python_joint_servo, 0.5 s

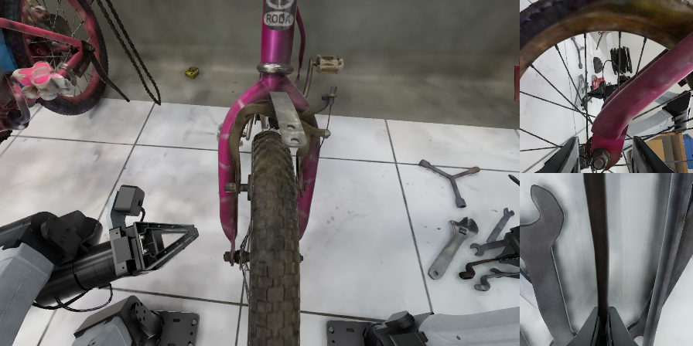R joints -61 114 77 -53 0 18, 170 -543 21, 0 2 -100, -98 -18 0, 6. L joints 28 56 31 -91 83 38, 149 121 212, 43 -90 -10, -13 -17 98, 35. Camera 57 -5 564, 50 4 -86, 4 -100 -2
right.servo_j([-1.072, 1.997, 1.342, -0.932, -0.006, 0.316])
right.gripper.move(0.006)
left.servo_j([0.496, 0.984, 0.546, -1.595, 1.455, 0.660])
left.gripper.move(0.035)

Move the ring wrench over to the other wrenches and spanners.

right.servo_j([-1.072, 1.999, 1.342, -0.932, -0.006, 0.316])
right.gripper.move(0.018)
left.gripper.move(0.036)
